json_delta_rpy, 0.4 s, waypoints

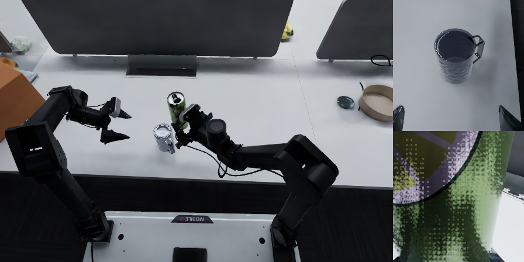R 341 44 174, 65 74 -17, 75 -66 0, 58. L 332 239 149, 10 -80 -59, -99 -13 1, 87. Camera -139 -45 833, 55 4 -83, 3 -100 -3

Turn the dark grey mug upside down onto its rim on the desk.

{"right": {"position": {"x": 3.5, "y": 42.5, "z": -15.6}, "rotation": {"roll": 0.9, "pitch": -0.1, "yaw": 0.8}, "grip": 0.53}, "left": {"position": {"x": -1.2, "y": 1.2, "z": -0.4}, "rotation": {"roll": 0.2, "pitch": 0.4, "yaw": -0.1}, "grip": 1.00}}
